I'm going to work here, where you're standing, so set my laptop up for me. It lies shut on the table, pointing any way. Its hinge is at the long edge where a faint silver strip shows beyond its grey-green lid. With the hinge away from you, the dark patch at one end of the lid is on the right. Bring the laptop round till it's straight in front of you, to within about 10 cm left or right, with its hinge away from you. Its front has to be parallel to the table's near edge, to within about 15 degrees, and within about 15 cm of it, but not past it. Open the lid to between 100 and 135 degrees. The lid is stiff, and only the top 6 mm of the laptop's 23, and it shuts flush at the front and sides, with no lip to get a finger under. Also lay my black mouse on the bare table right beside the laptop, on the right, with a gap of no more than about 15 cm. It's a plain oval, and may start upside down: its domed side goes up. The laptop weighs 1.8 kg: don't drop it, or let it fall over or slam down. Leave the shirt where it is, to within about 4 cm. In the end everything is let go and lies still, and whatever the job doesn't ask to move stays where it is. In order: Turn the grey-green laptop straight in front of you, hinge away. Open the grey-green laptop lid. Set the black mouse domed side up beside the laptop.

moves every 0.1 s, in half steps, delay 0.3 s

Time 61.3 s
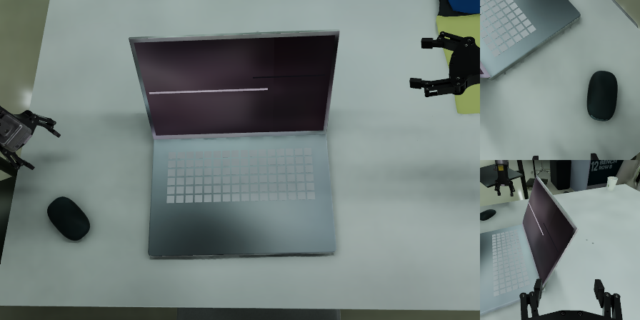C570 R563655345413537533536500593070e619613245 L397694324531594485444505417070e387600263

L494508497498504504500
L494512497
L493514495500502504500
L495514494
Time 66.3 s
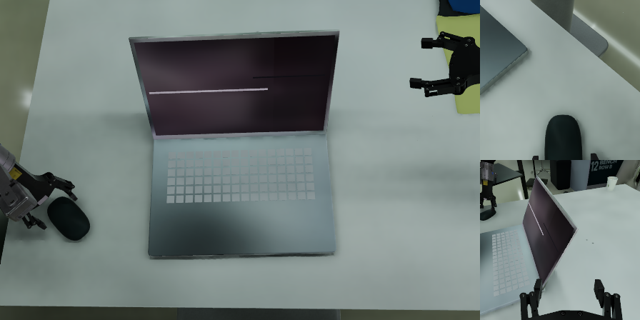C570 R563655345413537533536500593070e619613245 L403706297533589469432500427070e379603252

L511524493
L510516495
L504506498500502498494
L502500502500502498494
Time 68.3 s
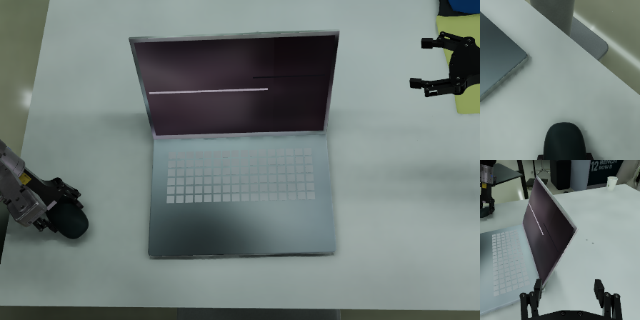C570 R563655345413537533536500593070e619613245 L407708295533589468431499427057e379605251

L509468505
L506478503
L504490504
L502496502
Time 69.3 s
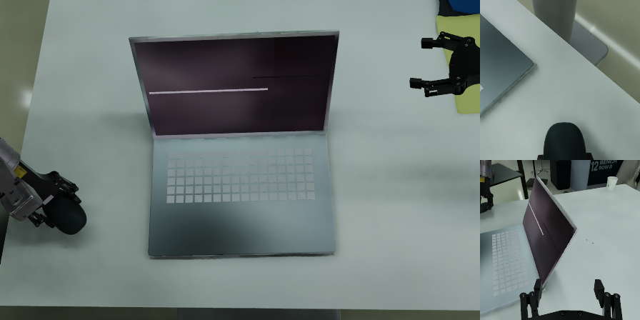C570 R563655345413537533536500593070e619613245 L408700296533589468431500427057e378602249

L532494503502494498500
L530494503500494498500
L531496505500494498500
L525496505
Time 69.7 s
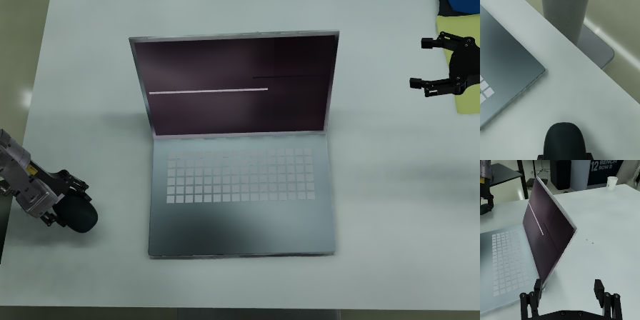C570 R563655345413537533536500593070e619613245 L414700296535589470435500424057e378602249

L526496503500496500500
L530496503500494500500
L532496503500494498500
L532496503500494498500
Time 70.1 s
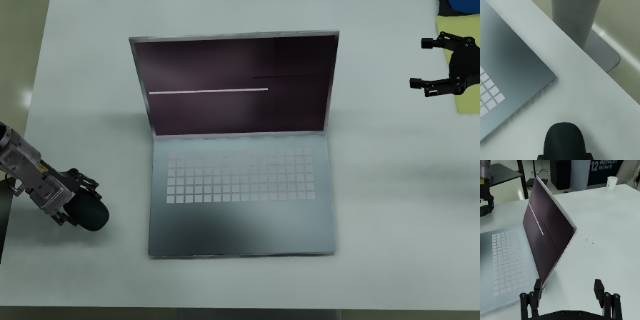C570 R563655345413537533536500593070e619613245 L419699296537588471438500422057e378601249

L531496505502494500500
L533496505502496500500
L530496503500496498500
L526496501500496498500
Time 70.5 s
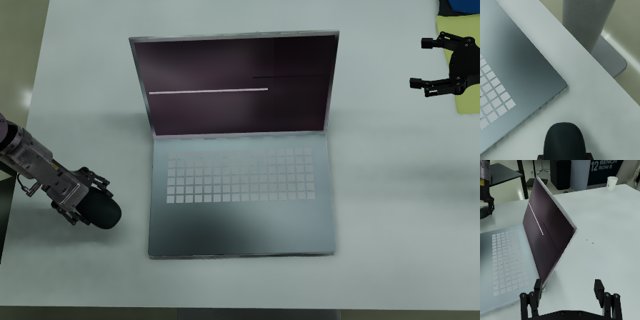C570 R563655345413537533536500593070e619613245 L425698297538588473442500419057e378601249

L526498501500494500500
L530498503500494500500
L532496503500494498500
L532496503
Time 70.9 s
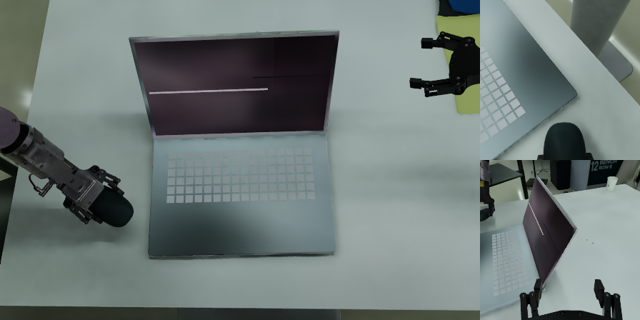C570 R563655345413537533536500593070e619613245 L431698297540588475446500416057e378601250

L530498501500496500500
L532498501500494500500
L532498501500494498500
L526498501502496498500
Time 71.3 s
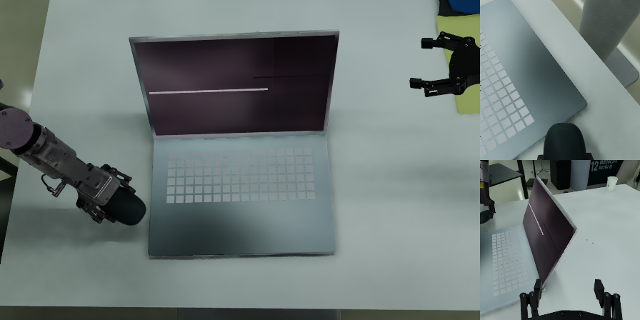C570 R563655345413537533536500593070e619613245 L437697298541588476449500414057e379600251

L526500501500496500500
L530500499500494500500
L532500499500494498500
L532500497500494498500
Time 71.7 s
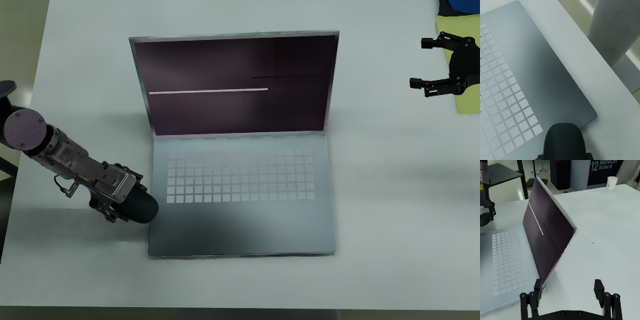C570 R563655345413537533536500593070e619613245 L442697298543588478453501412057e380600252

L532500499500494498500
L532500499498496498500
L530500499498496500500
L526500499500496500500
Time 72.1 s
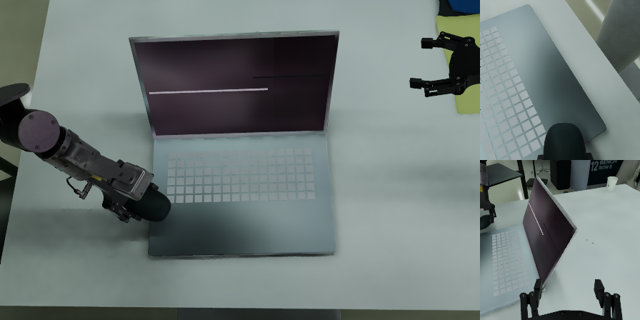C570 R563655345413537533536500593070e619613245 L448697299544588481457501410057e380600253

L528500497500496498500
L530502497500494498500
L532502499500494500500
L532502497500494500500
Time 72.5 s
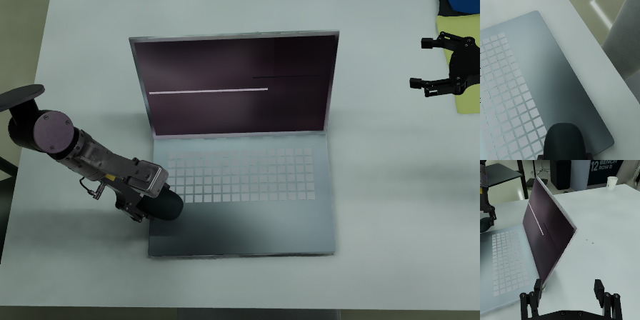C570 R563655345413537533536500593070e619613245 L453696299545587482460501408057e382600255

L532500497e505514508
L532502497498496498500e505514508
L532502497498494498500
L526502497
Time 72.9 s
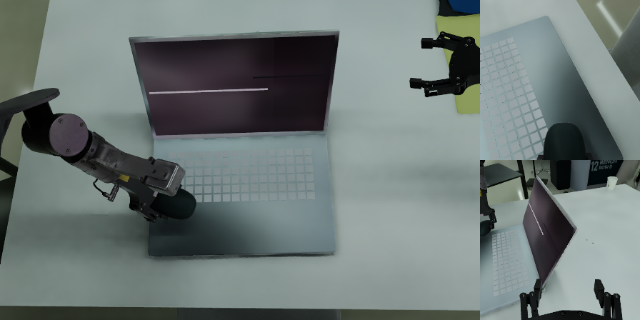C570 R563655345413537533536500593070e619613245 L460696299546587484465502406057e383601257

L528500497500496500500
L530502499500494500500
L532502497500494498500
L532502497500494498500
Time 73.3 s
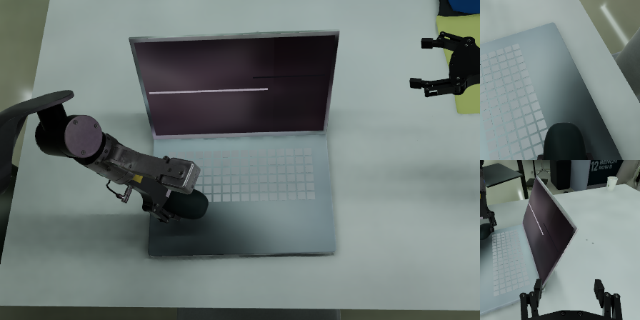C570 R563655345413537533536500593070e619613245 L465697299547587486469501405057e384602259

L532500497500496498500
L532500497500496500500
L532502499498494500500
L528502497e507516507
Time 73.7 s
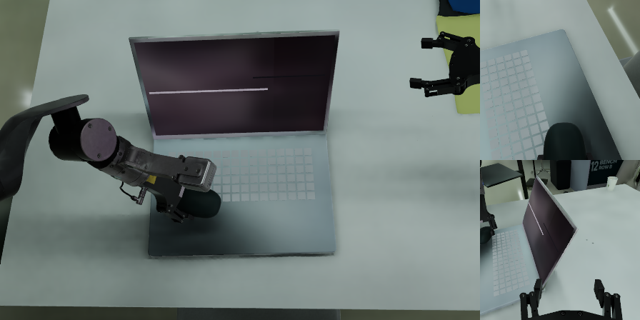C570 R563655345413537533536500593070e619613245 L471697299548587488474502404057e385603261

L526502497500496498500e505518506
L530502497500494498500
L532500497500494498500
L532500497500494500500
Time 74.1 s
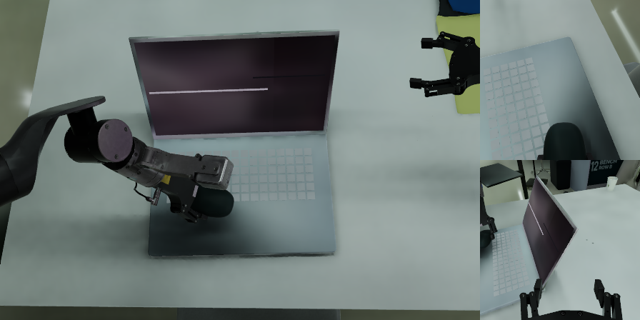C570 R563655345413537533536500593070e619613245 L477696299549587490477501403057e387605263

L532502497500494500500
L534502496500496498500
L532502497498496498500
L526500497498496500500
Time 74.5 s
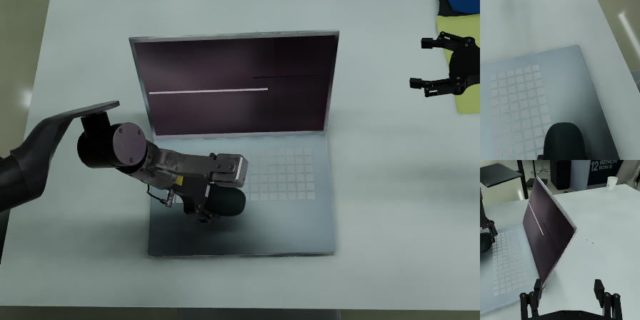C570 R563655345413537533536500593070e619613245 L483696299550586493482502402057e389606265

L526500499500496500500
L530502499500494498500e509520507
L532502497500494498500e511524507
L532502497500494498500
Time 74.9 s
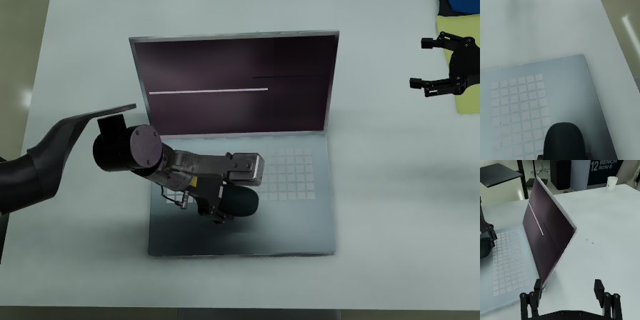C570 R563655345413537533536500593070e619613245 L488696299550586494486501401057e392608268

L534500496500496498500
L534500496498496500500
L532500497498494500500
L526502499
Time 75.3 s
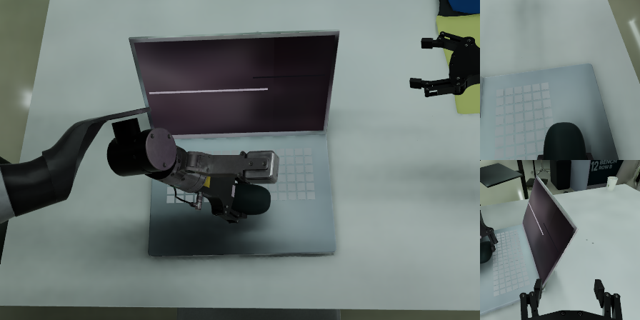C570 R563655345413537533536500593070e619613245 L493697300551586496490502400057e393610269

L526502499500496498500
L530502501500494498500
L530502501500492500500
L530502499500494500500
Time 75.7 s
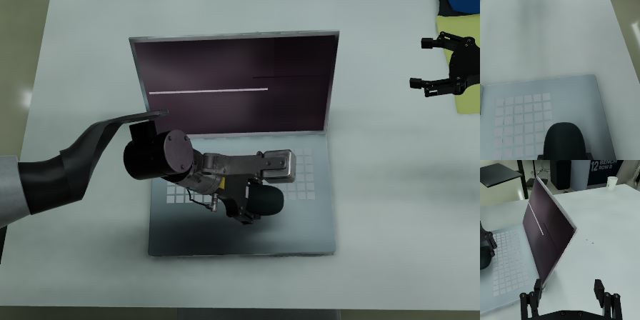C570 R563655345413537533536500593070e619613245 L500696299551586498494501400057e397613272

L532502499500494498500e517528506
L532502499500494498500e517530504
L532502499500494498500
L528500499
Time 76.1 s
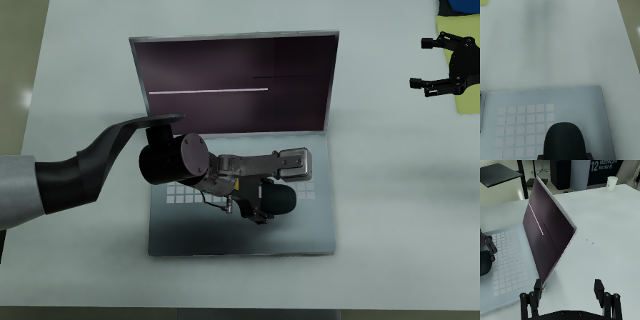C570 R563655345413537533536500593070e619613245 L506696299552586500499501400057e400615274

L526502499500494500500
L528502501500492500500
L532502499498494498500
L532502499498494498500
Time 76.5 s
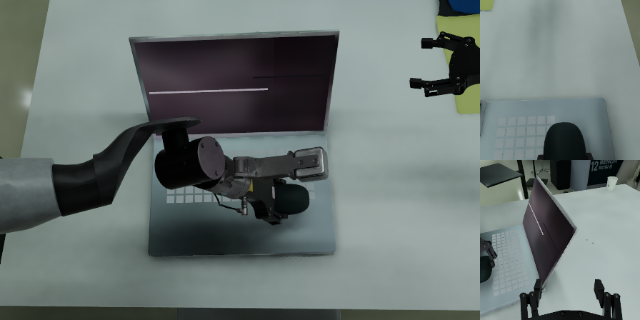C570 R563655345413537533536500593070e619613245 L511696299552585503503501400057e404619275

L530502501500494500500
L532502499500494500500
L532500499500494498500
L526502499
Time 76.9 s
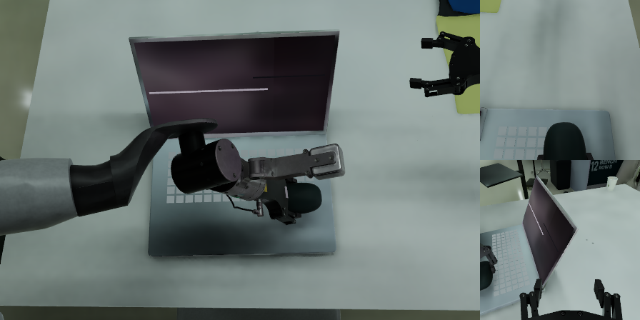C570 R563655345413537533536500593070e619613245 L517697300552585505508501400057e408623277

L526502499498494498500
L528502501500492500500
L532502499500494500500
L532500499498494498500
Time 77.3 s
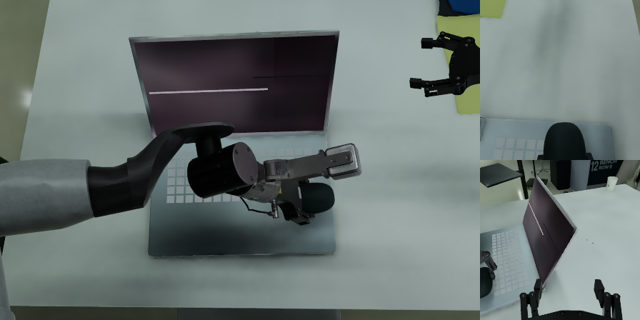C570 R563655345413537533536500593070e619613245 L523696300553585507511501401057e412626278

L532500499500494498500
L532502499500494498500
L532502497498494500500
L526502499e525498509
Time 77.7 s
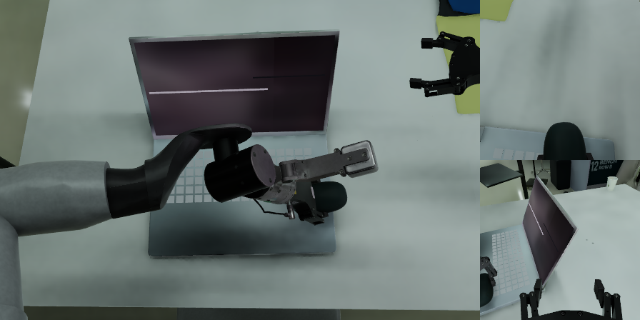C570 R563655345413537533536500593070e619613245 L528696300553585509516501401057e417629279

L528502499500496498500e525494509
L527504505502494500500
L530504503500494500500
L532504499500494498500
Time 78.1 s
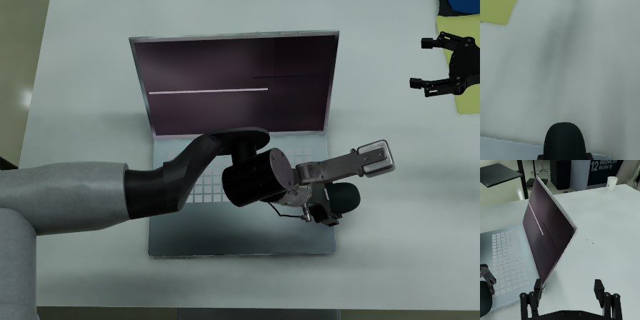C570 R563655345413537533536500593070e619613245 L534697299553584510520500402057e422631280

L532504499500494498500
L530506497498494500500e529498507
L528504499498494500500e529492509
L526506503
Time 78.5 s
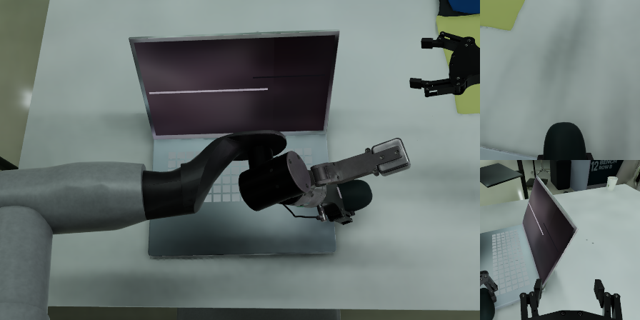C570 R563655345413537533536500593070e619613245 L539697300552584513524501403057e427632281

L528512501502498500500
L528514499502496498500
L528516497
L526516497498496500500
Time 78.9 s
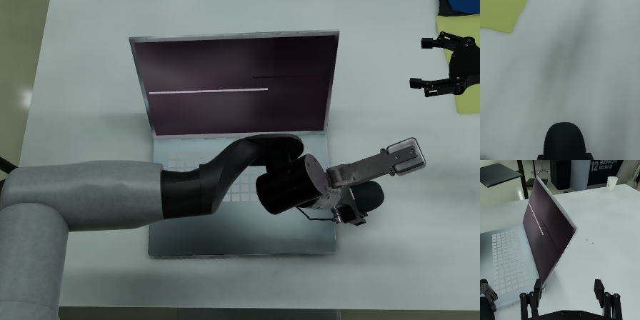C570 R563655345413537533536500593070e619613245 L545698300552584514527500404057e433633282

L520512500
L516514498e518496502
L516516498e516494502
L514516501
